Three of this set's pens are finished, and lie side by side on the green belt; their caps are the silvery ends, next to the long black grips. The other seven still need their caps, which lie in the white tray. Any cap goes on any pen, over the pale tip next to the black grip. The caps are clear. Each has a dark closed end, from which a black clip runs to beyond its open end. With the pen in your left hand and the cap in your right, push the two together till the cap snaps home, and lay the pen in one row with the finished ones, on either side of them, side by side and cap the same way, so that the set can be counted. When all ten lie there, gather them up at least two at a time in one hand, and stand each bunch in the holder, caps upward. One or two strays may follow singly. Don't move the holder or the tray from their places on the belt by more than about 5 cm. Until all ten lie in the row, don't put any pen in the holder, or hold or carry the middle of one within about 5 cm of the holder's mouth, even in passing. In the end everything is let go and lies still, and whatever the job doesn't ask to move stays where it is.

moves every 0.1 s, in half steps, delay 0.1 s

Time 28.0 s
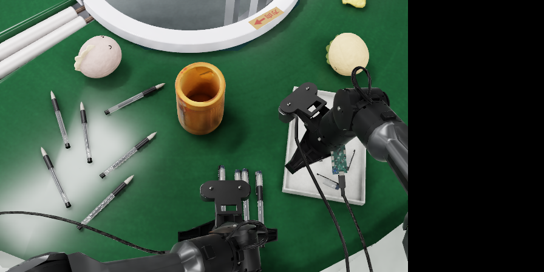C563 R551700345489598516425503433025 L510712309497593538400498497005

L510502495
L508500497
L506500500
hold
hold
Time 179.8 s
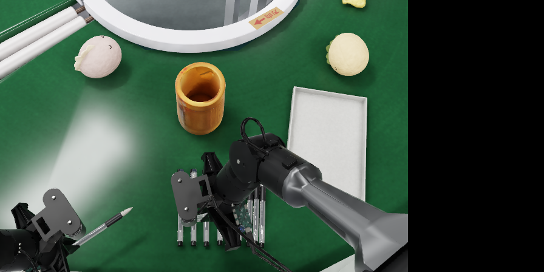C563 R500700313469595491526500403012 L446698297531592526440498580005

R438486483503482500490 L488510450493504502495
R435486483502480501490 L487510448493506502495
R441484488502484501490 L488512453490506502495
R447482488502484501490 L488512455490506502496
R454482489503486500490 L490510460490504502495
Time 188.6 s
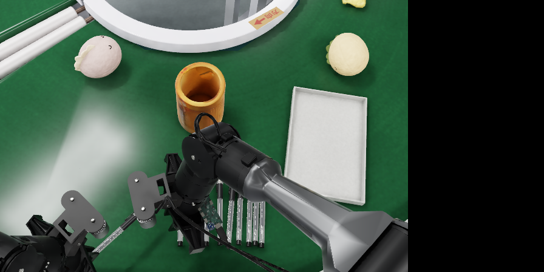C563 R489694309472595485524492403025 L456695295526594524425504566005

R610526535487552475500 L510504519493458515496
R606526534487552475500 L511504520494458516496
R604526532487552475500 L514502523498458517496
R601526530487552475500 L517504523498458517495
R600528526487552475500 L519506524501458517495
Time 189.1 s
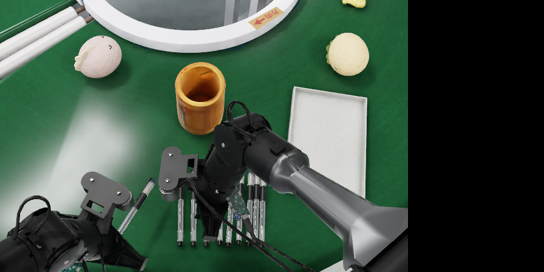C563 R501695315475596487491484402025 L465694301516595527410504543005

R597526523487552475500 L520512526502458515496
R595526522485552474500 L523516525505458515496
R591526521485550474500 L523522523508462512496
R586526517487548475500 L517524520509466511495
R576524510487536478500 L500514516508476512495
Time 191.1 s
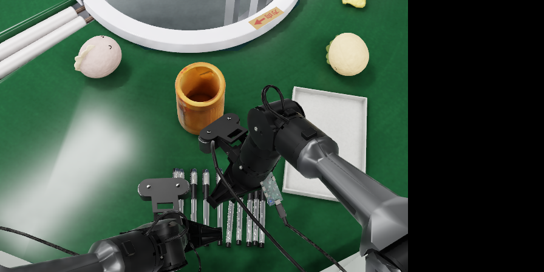C563 R516697322483598490427481434025 L488707307504594534400505497005

R545520500493504486500 L464482514508500512496
R530514497495502490500 L468484509506500511496
R515508495497500495500 L473486506506500508496
R507506495 L480492504503500505496
R503502497 L486498501
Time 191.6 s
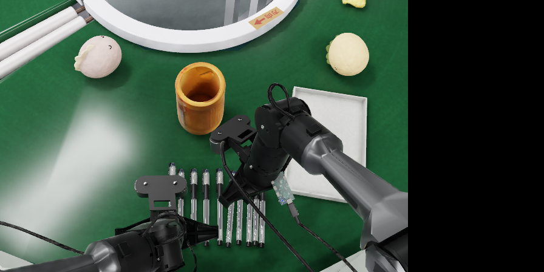C563 R522699322489599488425484436025 L486705308501593538400502498005

L492502501
L496502499
hold
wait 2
L500510500
L502518501
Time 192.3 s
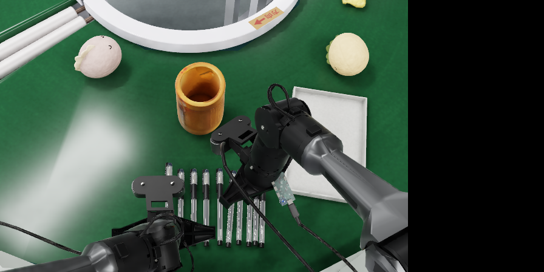C563 R522700322489599487425484436025 L484705308500593538400501498005

L502526501
L504532501
R500502500498506499518 L506534500
R502504501498510499518 L506532500
R503506503497516497509 L506526500
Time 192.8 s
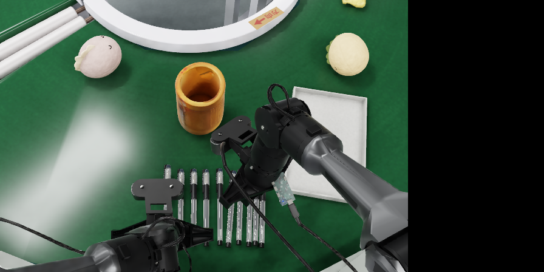C563 R523700322490599487424484437038 L484708308499592538400500498005

R505508504498520496500 L504522498
R505508504498522496500 L504516498500500500514
R503508505498522496500 L504512498499500502505
R503508505498524496500 L504486498
R505510507500524494500 L504462498
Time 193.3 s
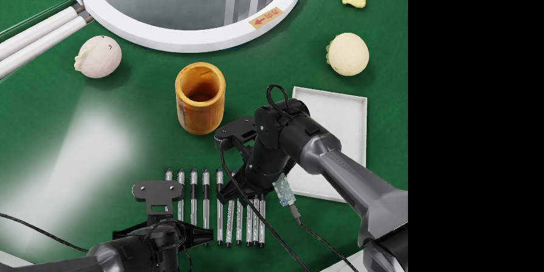C563 R523701322491599486416485448042 L484710309499592539400500498011

R503508508500524494500 L486450498497496500500
R503508508500524494500 L469448497496494499500
R502508510500522494500 L444464497494490500500
R502508510501522496500 L426478494492488503500
R501504511503516497500 L440494493493490505500
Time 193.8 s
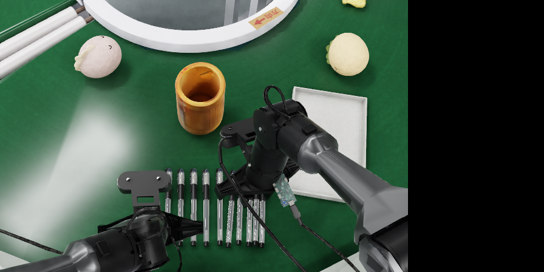C563 R524703322493599485408488463042 L477701309497593538400500494009

R501502511503516497500 L437500493492492503500
R501504511503516497500 L431502493492490503500
R499502513504514498500 L444504494493492502500
R501504514503516497500 L440504493493492502500
R501504514503518497500 L431504493492492501500
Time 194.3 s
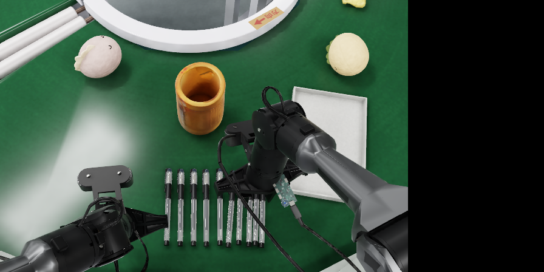C563 R525704322495599484404491474042 L463699308493594534401497487009

R501504514504514498500 L446506492492492501500
R500502516504514498500 L443506493492492501500
R500502516504516498500 L434506493492492501500
R501502514504514498500 L447506494493494502500
R500502516504516498500 L444506494492494501500
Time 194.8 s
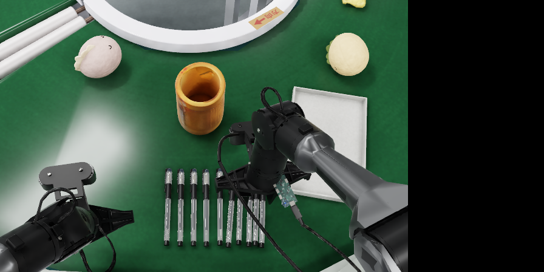C563 R526706322496599483402493484042 L449698308490595531402496481009

R500502516505518497500 L436506495492492501500
R500502516505514497500 L447508494492494501500
R500500516505514497500 L450508494493494499500
R500502516504514498500 L451508495493492499500
R498500514504512498500 L451508495491494498500
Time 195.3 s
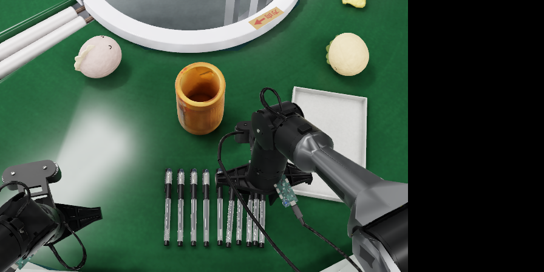C563 R527707322497599483400496495042 L437697307488595528403495476009

R498498514504510498500 L469508497494496498500
R497498516506508500500 L477510496494498498500
R497498516506506500500 L480510499494496498500
R498498514506506500500 L482510500494496498500
R498496517506506500500 L484510500494498498500
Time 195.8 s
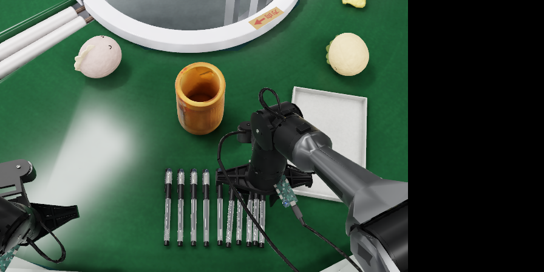C563 R527708322498598483400498501042 L428697306487596526404494473009

R498496517506504500500 L489510498495498496500
R497496516506504500500 L490510499495498496500
R498496514506504500500 L492510501495498496500
R498496514506504500500 L492510501495498496500
R498498511 L497510500495498496500
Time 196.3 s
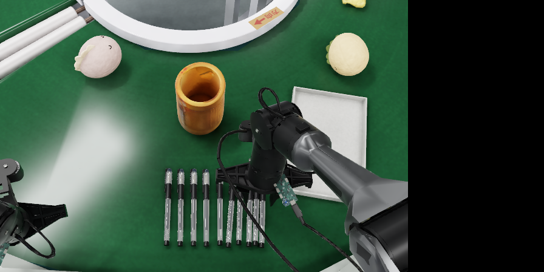C563 R527708323498599483400499504042 L424696306486596525404494471009

R498498509 L502510501
R499500504 L507512501
L509512502
L509510502
L509510502
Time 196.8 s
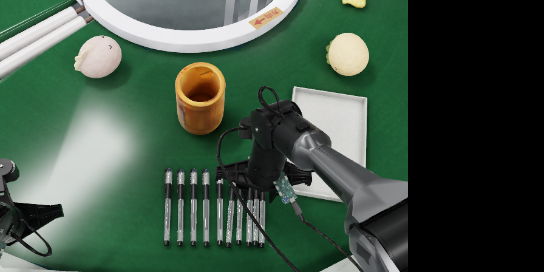C563 R527707324498599485400499505042 L423696306486596524405494471009

L509510502
L506510502
L505506504
L502502504
hold
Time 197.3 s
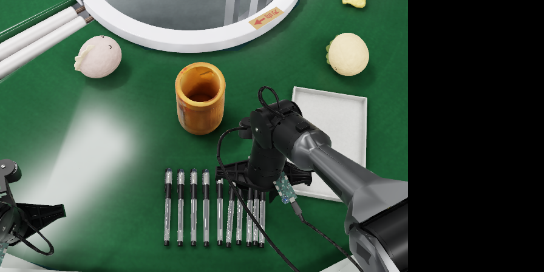C563 R527707324498599485400499505042 L424698306488597522405495470009

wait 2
R500508500
R500516500
R500516500
R503518497
R502518494
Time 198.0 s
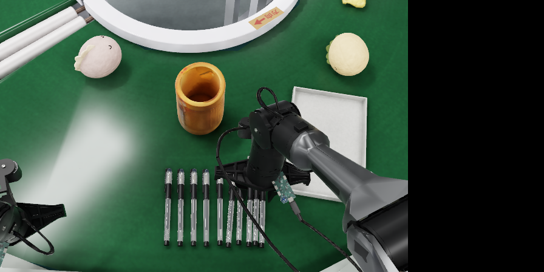C563 R526709325498599486400499505042 L424698306488597523405495471009

R504516493
R502516494
R502516494
R502514494
R504512493
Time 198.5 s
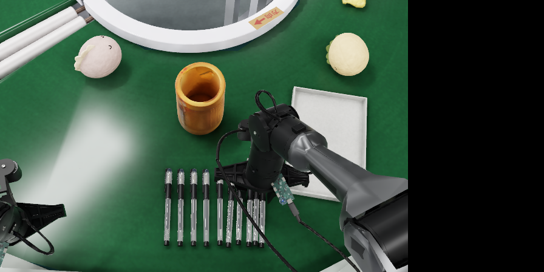C563 R526712325498599486400499506042 L424698306488597523405495471009

R504510493
R504506493
R504506493
R502504491
R502504491
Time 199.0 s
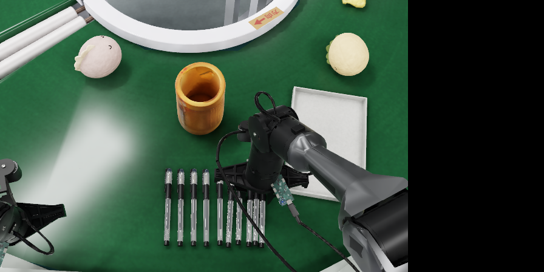C563 R526712325498599486400499506042 L424698306488597523405495471009

R502502494
hold
hold
hold
R498500499500500500495
R500500500500500500495
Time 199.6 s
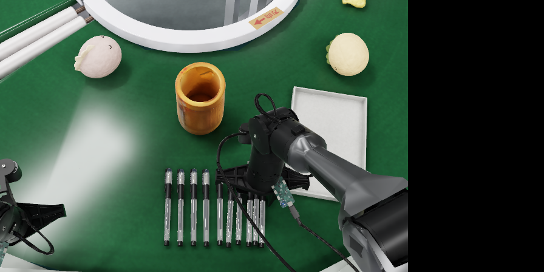C563 R527713324498599485400499506042 L424698306488597523405495471009

R500500500500500500492
R500500500500500500492
R500500500500500500492
R500500500500500500492
R500500500500500500492
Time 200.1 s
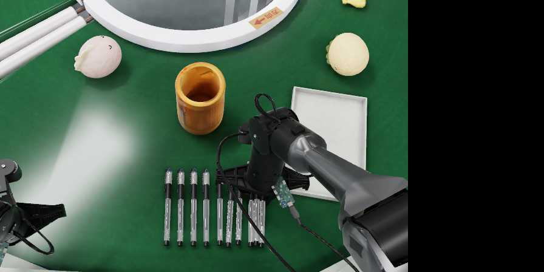C563 R527713324499599485400499506032 L424698306488597523405495471009

R500500500500500500495
R500500500500500500495
R500500500500500500506
hold
hold
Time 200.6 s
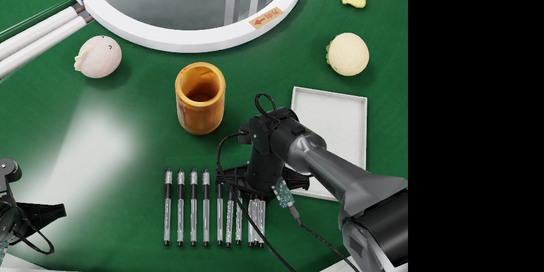C563 R527713324499599485400499506031 L424698306488597523405495471009

hold
R497476503503498503500
R495452503505498504500
R492424512516496509500
R490404521526494512500
R488400532538488514500
R488408538543484514500
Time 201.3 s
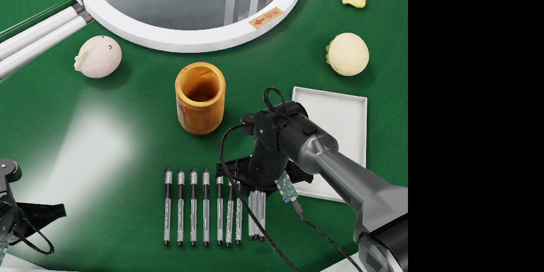C563 R526703326494600494400494503031 L424698306488597523405495471009

R487418542545478512500
R485422548547476509500
R479424551549474508500
R477424554549472508500
R471424557552472508500
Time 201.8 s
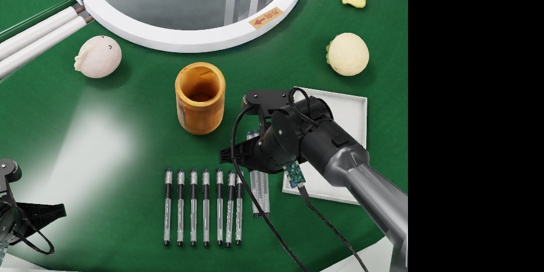C563 R525688333486597519401488487031 L424698306488597523405495471009

R467422562552472508500
R462420565554472508500
R457418568554472508500
R450412576557474510500
R443406580560476513500
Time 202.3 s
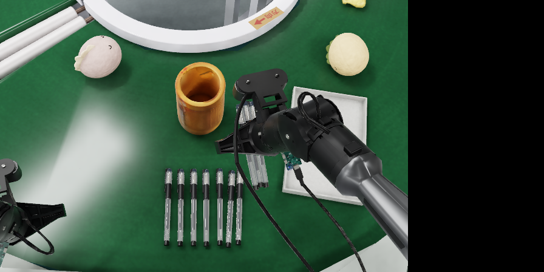C563 R521678341478589540406492467031 L424698306488597523405495471009

R437398588565480517500
R434396591565482520500
R434398594565486522500
R436404595561490524500
R437410594559492527500
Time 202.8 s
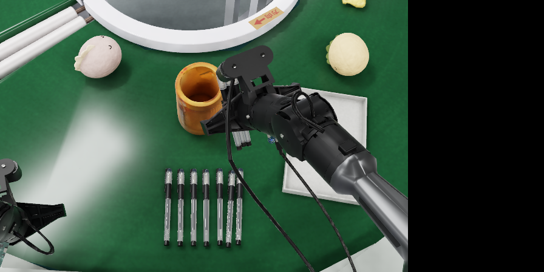C563 R512668354467572561411498454031 L424698306488597523405495471009

R440412591557494529500
R451418569547496525500
R458418564544500525500
R462416559543500524500
R460414558544500525500
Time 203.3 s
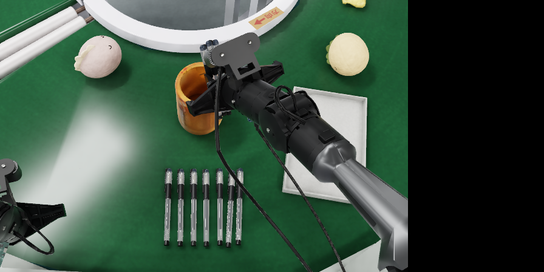C563 R505667366460557572413500451031 L424698306488597523405495471009

R465414546538498523500
R466414542538498523500
R467414538537498522500
R467412538537498522500
R468412536537498522500
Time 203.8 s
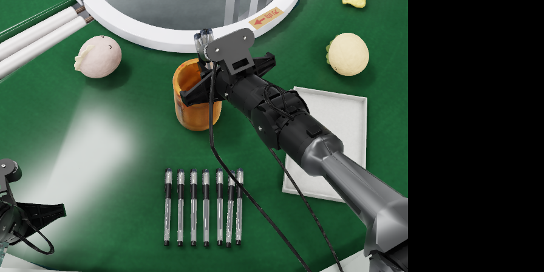C563 R502667372458549576412500452031 L424698306488597523405495471009

R471412530534498522500
R471410530534498522500
R471410530534498522500
R472410526535498520500
R476410522531498519500
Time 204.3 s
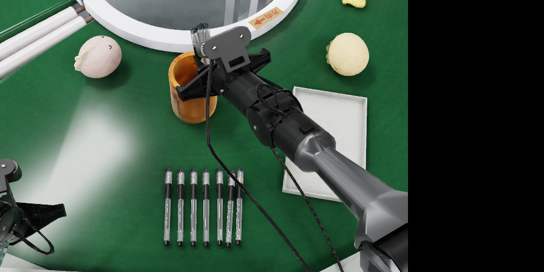C563 R501667375457544579412500452031 L424698306488597523405495471009

R477408517530498518500
R478410516530498518500
R480410514528498516500
R480410514528498516500
R484418512527498515500
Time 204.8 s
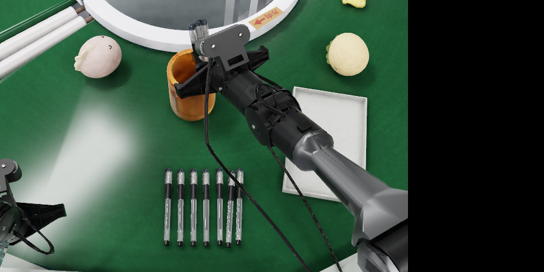C563 R500665377456541580412500452031 L424698306488597523405495471009

R488436508521498513500
R493456505513500509500
R497472500509500505500
R500484500
R500492500
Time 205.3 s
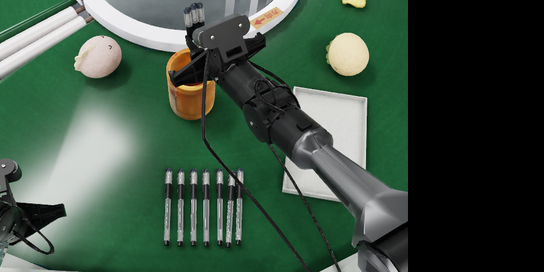C563 R497657378453530583413499451031 L424698306488597523405495471009

hold
hold
hold
R499504504
R495508509502500501500
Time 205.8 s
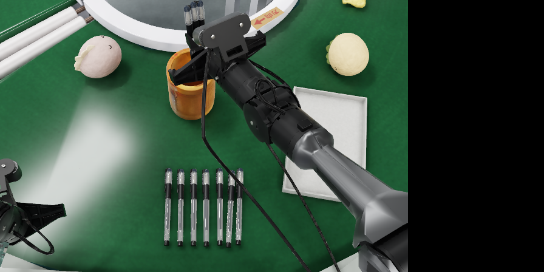C563 R497656378453530583413500451031 L424698306488597523405495471009

R491514516506500502500
R489526522509500505500
R486542525509498505500
R487554524509498505500
R489564519505500504500
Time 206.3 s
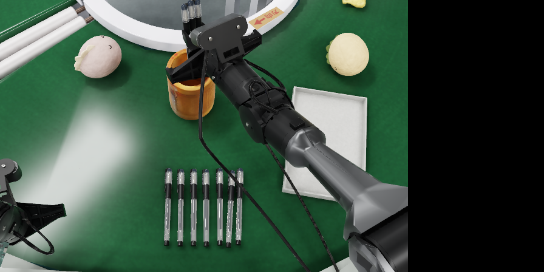C563 R495658382452523585413500451031 L424698306488597523405495471009

R493572515503500503500
R495578512498500499500
R496576507494500498500
R499556502494500498500
R499550502493500496500
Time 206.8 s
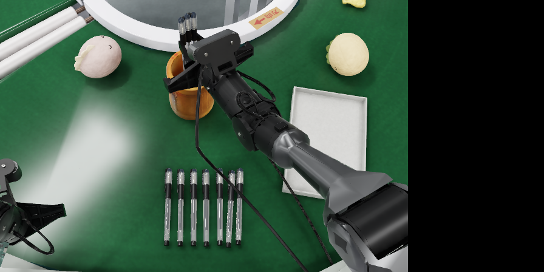C563 R494669385452521585413500451031 L424698306488597523405495471009

R499546502493500496500
R500544503493500496500
R499540504493500496500
R499532504493500496500
R499528504493500496500
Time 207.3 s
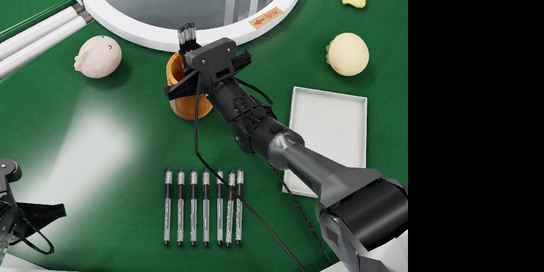C563 R494676385452524584413500451031 L424698306488597523405495471009

R499522504494500498500
R497524503493500496500
R499526504493500496500
R500526503493500496500
R499524502493500496500
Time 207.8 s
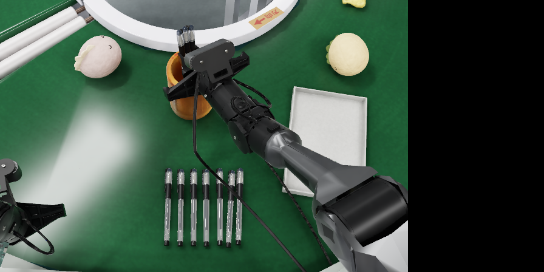C563 R493679386452527584413500451031 L424698306488597523405495471009

R500518500494500498500
R500514500
R500512500
R500512500
R500510500
R500510500
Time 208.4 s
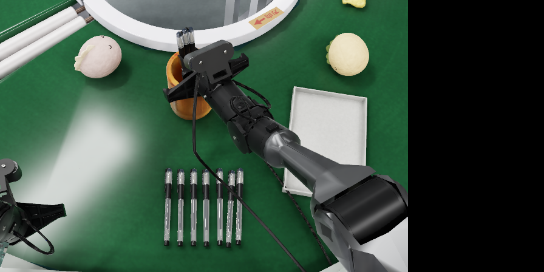C563 R493681386453528583413500451031 L424698306488597523405495471009

R500508500
R500506500
hold
hold
hold
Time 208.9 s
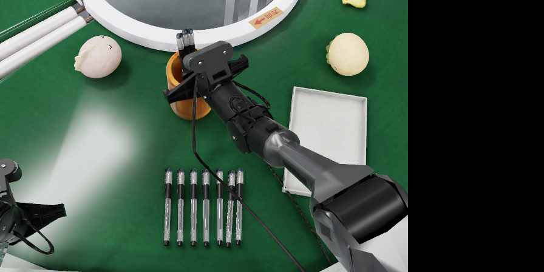C563 R493682386453530583413500451031 L424698306488597523405495471009

hold
R500500500500500500514
R500500500500500500512
R500500500500500500506
hold
hold
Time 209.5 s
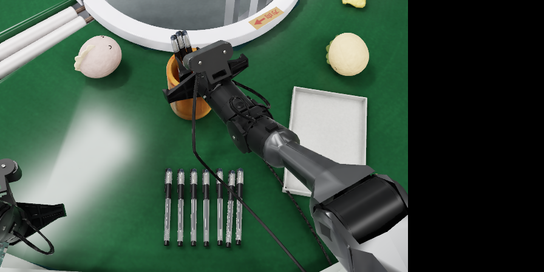C563 R493681386453530583413500451042 L424698306488597523405495471009

hold
R505482491
R509464484502500501500
R516444469
R523432459503500503500
